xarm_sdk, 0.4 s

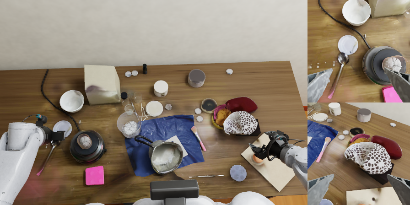R 319 -395 174, 63 32 -71, 51 -86 6, 82. L 356 439 216, 37 -3 -93, -8 -100 0, 82. Camera -34 51 1291, 43 -2 -90, -4 -100 0
right.set_servo_cartesian([319.5, -394.9, 173.9, 175.1, -44.5, 34.2])
right.set_gripper_position(843)
left.set_servo_cartesian([356.5, 438.5, 215.8, 179.8, -21.9, -4.7])
left.set_gripper_position(843)

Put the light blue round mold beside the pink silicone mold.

right.set_servo_cartesian([266.3, -367.8, 117.5, 176.1, -27.1, 48.0])
left.set_servo_cartesian([356.4, 438.5, 215.8, 179.9, -22.0, -4.7])
left.set_gripper_position(850)
